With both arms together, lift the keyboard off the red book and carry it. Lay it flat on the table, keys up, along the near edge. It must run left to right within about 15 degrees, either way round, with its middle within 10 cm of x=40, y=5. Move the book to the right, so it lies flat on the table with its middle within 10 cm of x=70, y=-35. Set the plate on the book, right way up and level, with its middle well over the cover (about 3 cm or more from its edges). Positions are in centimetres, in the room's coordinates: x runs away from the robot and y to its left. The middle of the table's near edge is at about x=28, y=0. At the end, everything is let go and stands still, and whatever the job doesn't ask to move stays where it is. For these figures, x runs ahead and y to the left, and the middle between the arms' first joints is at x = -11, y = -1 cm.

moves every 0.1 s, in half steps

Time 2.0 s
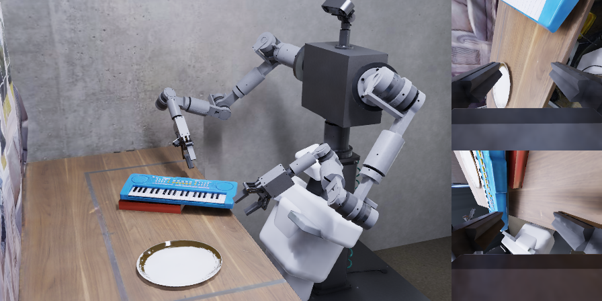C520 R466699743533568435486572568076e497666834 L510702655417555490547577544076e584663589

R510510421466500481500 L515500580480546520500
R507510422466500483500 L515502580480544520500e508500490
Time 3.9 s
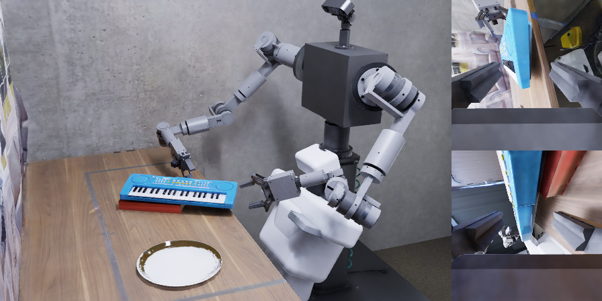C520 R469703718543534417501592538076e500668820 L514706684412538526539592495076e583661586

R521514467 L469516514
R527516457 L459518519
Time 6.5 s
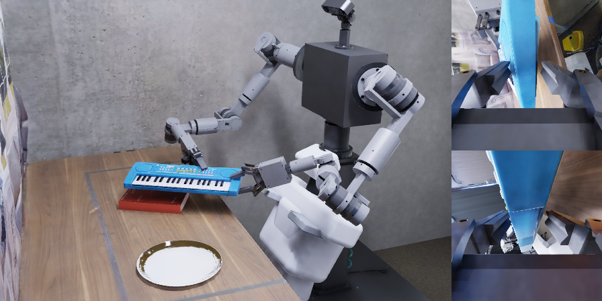C520 R481692705541534415504592539058e511673815 L507693687413540529541591496051e578656585

R531472479497526501490 L512470455497528501490e537442382
R534482476500532500490 L509482448497532501490
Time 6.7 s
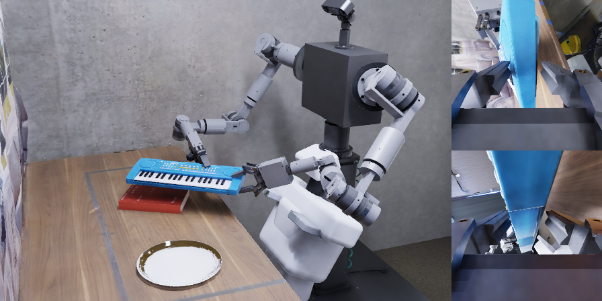C520 R485690703532534411508592538058e520677816 L509691682417540539541591493051e582650573

R537484475500532500490 L509480446496534500490
R539484476498530499490 L508480443495532502490
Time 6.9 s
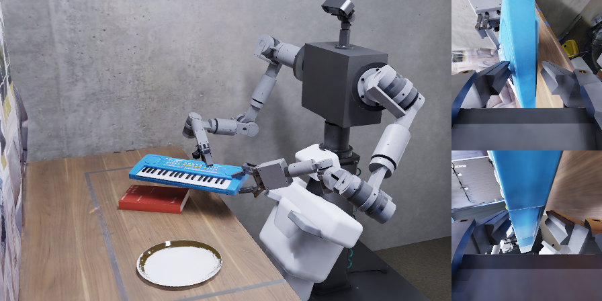C520 R488687700521534408513592537057e531681817 L509689676422540548540591488051e588640560

R539484476498530499490 L510484450495532502490
R539486476500532500490 L507486451497534501490
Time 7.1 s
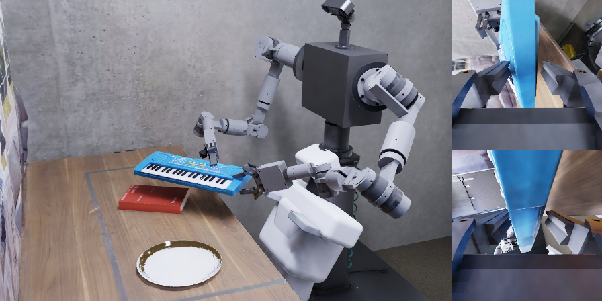C520 R492686697510534406517592535057e542683817 L510687672428541557538591484051e594632552

R537488475500532500490 L505484453497534503490
R536492473500530500490 L505490453495534502490
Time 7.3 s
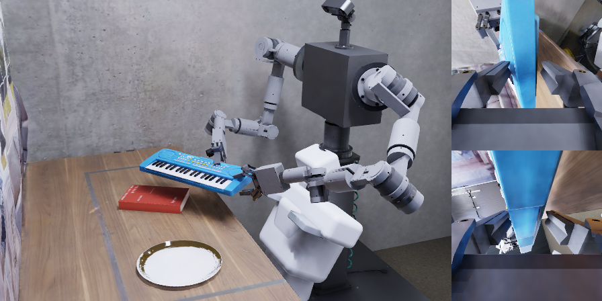C520 R495684695498533406521592532057e553684817 L510685667435540565536591479051e601627546

R538496473500530500490e595500509 L502494454495534502490
R538498473499530502490e592496517 L504502459497534503490
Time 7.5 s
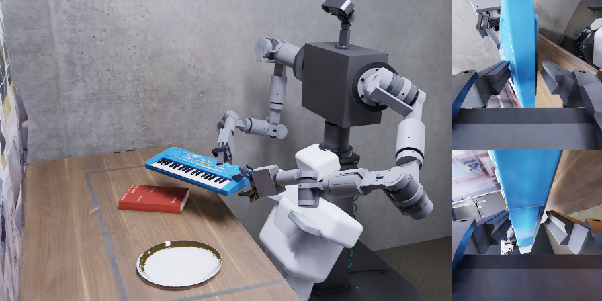C520 R497683692486533407525592529057e564683817 L510684662443541572533591475051e610631545

R541504475501530503490 L511510464497532501490
R552516474500530500490 L521518467499532502490
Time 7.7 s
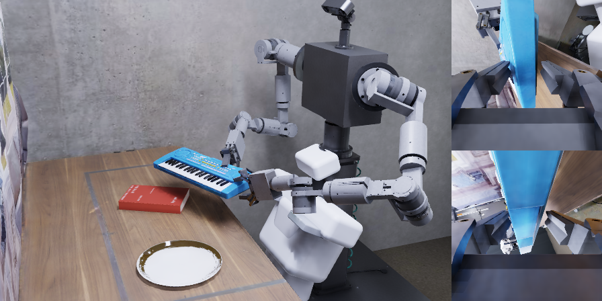C520 R502685689476533409528592526057e576681817 L511685658452541578530591471051e615638548

R561524473500530500490e623464502 L524522468499534504490
R563534474501530498490e601466514 L527530474499534502490
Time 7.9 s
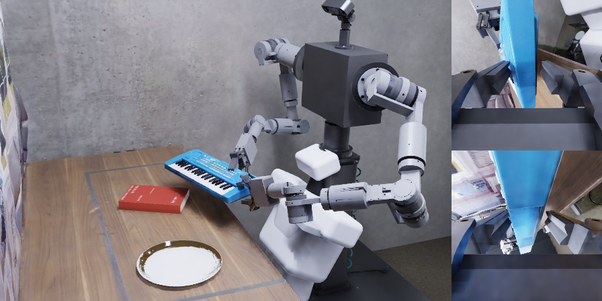C520 R508688686466534412532592523057e589678817 L514689654462541583528591468050e615640549

R560540477501528503490 L522538474499532504490
R550536480500522500490 L518534481499526504490
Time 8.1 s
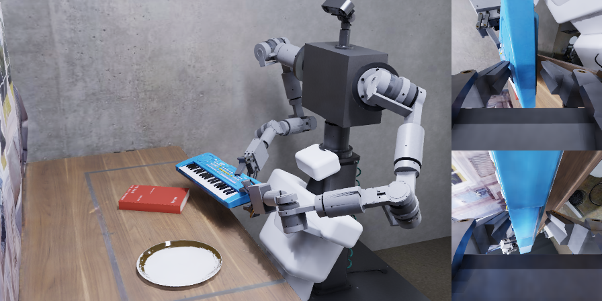C520 R514692684457534416535592519057e596675818 L516693651470541586524591465050e612642551

R540530483501516503490e514496514 L514528486499522504490
R526518488503512503490 L507518492499516504490
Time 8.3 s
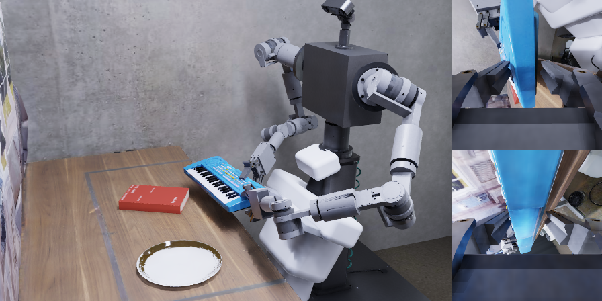C520 R517695683452534419537592516057e597674820 L517695650476541588523590464050e609643552

R515510493502506505490 L506510496499510504490
R506504496 L503504499498506506490
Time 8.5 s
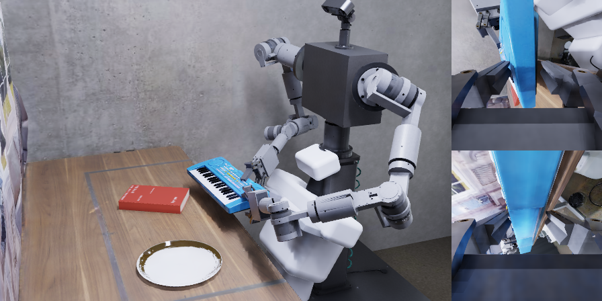C520 R518696682450534420537592516057e598674820 L517696649478541588521590463050e608643553

L502502501499504504490
hold
